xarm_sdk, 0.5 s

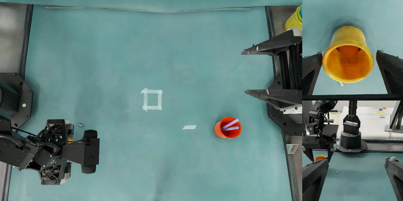R -2 -183 306, 1 100 2, 100 -1 4, 66. L -139 234 64, 0 0 -100, -100 0 0, 66. Camera -132 6 668, 21 -1 -98, -1 -100 1
right.set_servo_cartesian([-1.7, -183.0, 306.1, 60.5, -87.5, -151.0])
right.set_gripper_position(845)
left.set_servo_cartesian([-138.6, 234.3, 64.5, -179.8, 0.1, -90.1])
left.set_gripper_position(839)

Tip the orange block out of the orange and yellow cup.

right.set_servo_cartesian([-1.6, -183.0, 306.2, 59.5, -87.5, -150.0])
left.set_servo_cartesian([-138.7, 233.4, 64.4, -179.8, 0.0, -90.0])
left.set_gripper_position(560)
